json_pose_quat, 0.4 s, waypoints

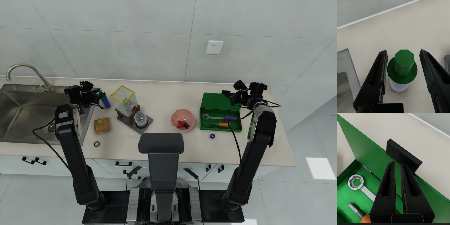R 519 -361 181, 69 49 -53, 58 -81 -1, 3. L 555 389 150, 80 -42 -42, -46 -89 0, 40. Camera -95 -14 981, 52 -1 -85, 0 -100 1
{"right": {"position": [0.519, -0.361, 0.181], "rotation": [0.150, -0.835, -0.265, -0.459], "gripper": 0.003}, "left": {"position": [0.555, 0.389, 0.150], "rotation": [0.129, 0.818, -0.200, 0.523], "gripper": 0.040}}

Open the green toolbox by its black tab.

{"right": {"position": [0.525, -0.359, 0.183], "rotation": [0.147, -0.836, -0.265, -0.457], "gripper": 0.001}, "left": {"gripper": 0.041}}
